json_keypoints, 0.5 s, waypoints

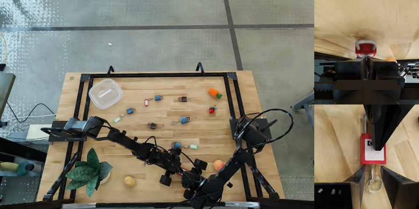R -238 -146 17, 36 32 -88, 90 -36 24, 23. L -219 -107 29, -30 -77 -57, 93 -37 1, 0. Camera -312 10 1037, 42 0 -91, -1 -100 -1
{"right": {"points": [-281.8, -184.4, 121.8, -257.7, -138.1, 11.5, -218.7, -153.9, 22.0]}, "left": {"points": [-183.2, -14.5, 96.4, -210.0, -110.3, 28.6, -228.6, -103.0, 28.5]}}

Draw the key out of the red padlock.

{"right": {"points": [-284.2, -185.0, 120.4, -251.3, -142.7, 12.3, -229.5, -151.8, 18.1]}}
